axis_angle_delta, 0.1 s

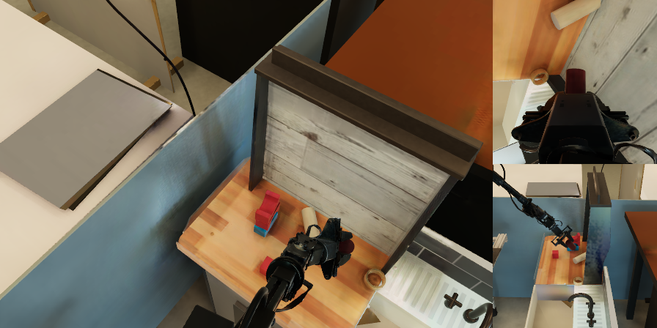R 372 18 148, 69 -23 -68, 70 45 56, 27. Camera 35 -24 843, 44 34 -83, 60 -80 0

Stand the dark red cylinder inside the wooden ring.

position: 0.9 -3.1 -1.3; rotation: -0.83 0.53 0.16 9.1; gripper: 0.0
